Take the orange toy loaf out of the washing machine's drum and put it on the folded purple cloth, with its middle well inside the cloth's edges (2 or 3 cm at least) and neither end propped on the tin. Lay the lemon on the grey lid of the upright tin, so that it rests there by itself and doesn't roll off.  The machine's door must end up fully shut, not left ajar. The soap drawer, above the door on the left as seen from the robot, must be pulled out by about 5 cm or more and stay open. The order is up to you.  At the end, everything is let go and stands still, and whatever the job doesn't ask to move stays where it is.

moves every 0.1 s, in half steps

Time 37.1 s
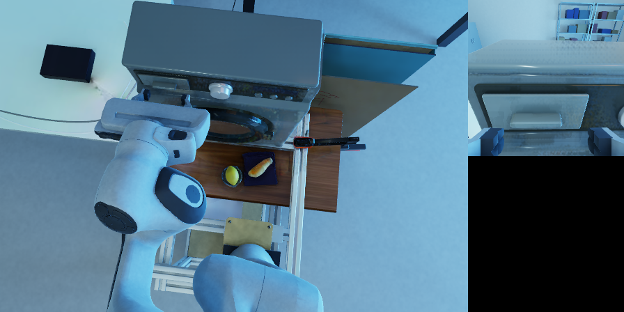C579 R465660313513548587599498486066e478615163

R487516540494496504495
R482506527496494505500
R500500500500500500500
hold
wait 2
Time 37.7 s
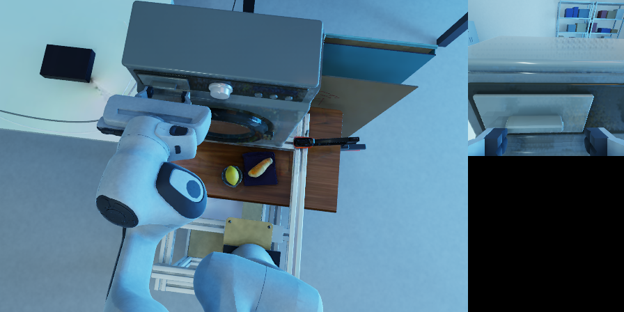C579 R465661315514548586599498485063e476614166

R494500499499498502512
R487500499498494505512
R486500498496494505507
R484500502496494505500
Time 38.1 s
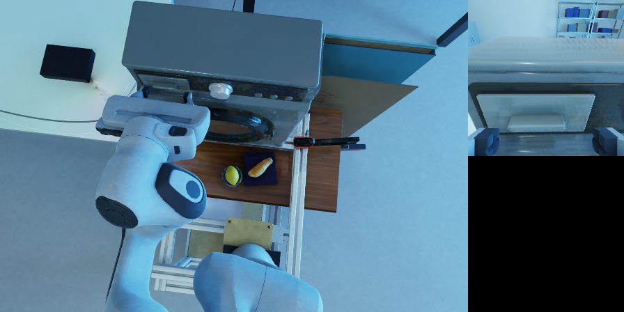C579 R464661314513548587599499486076e477614165

R486502507497496503500
R490504513
R491506520
R490506522
R492506523
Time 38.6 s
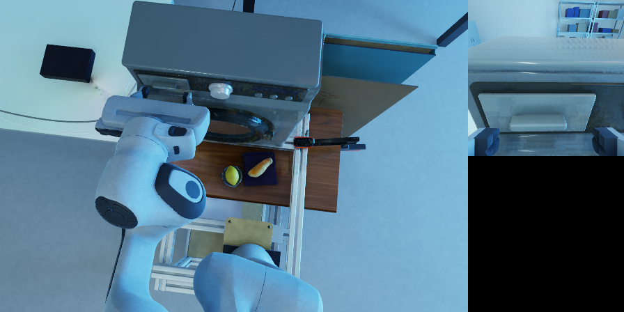C579 R464661314513548586599498486076e477614165

R490504522496496505500
R487504520496496505500
R486504518496494505500
R486502518498494505500
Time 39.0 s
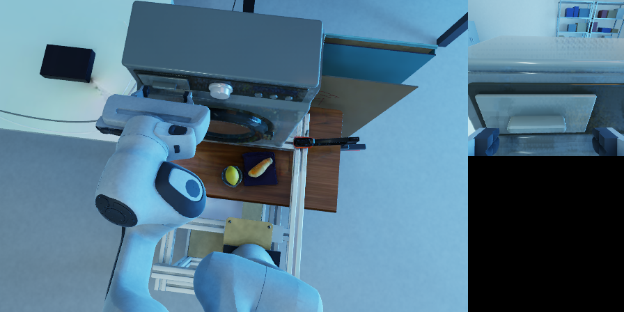C579 R464661315513549586599498486076e476613166

R487502518498494504500
R491504516
R494504513
R495504507
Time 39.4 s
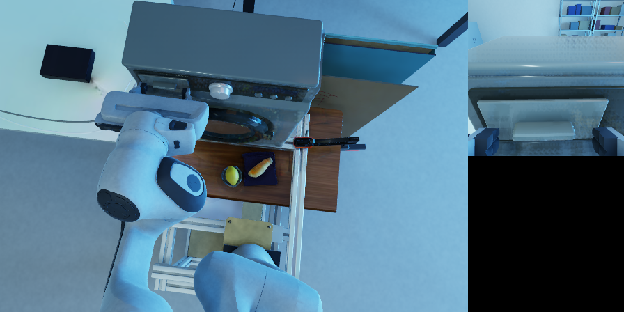C579 R463662317510550586599501487076e476611169

R497500503
hold
hold
R502498496
